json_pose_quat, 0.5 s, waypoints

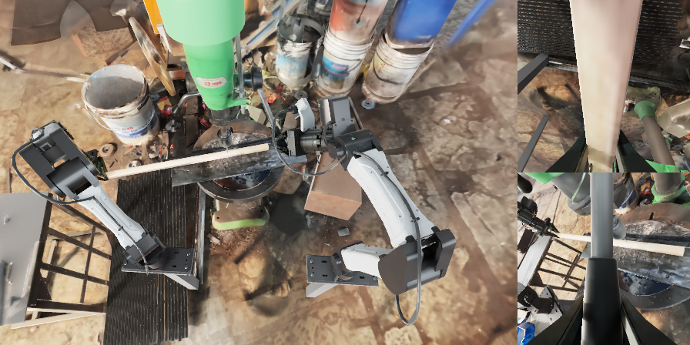R 274 -67 270, 33 76 -56, 56 -64 -53, 28. L 268 531 20, 4 -18 -98, 96 29 -2, 19. Camera -172 -37 901, 48 3 -88, 6 -100 0
{"right": {"position": [0.274, -0.067, 0.270], "rotation": [0.374, -0.861, -0.204, -0.279], "gripper": 0.028}, "left": {"position": [0.268, 0.531, 0.020], "rotation": [0.069, 0.593, 0.800, -0.064], "gripper": 0.019}}

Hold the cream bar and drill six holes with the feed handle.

{"right": {"position": [0.268, -0.069, 0.294], "rotation": [0.386, -0.873, -0.170, -0.245], "gripper": 0.000}, "left": {"position": [0.266, 0.536, 0.020], "rotation": [0.066, 0.597, 0.797, -0.063], "gripper": 0.000}}
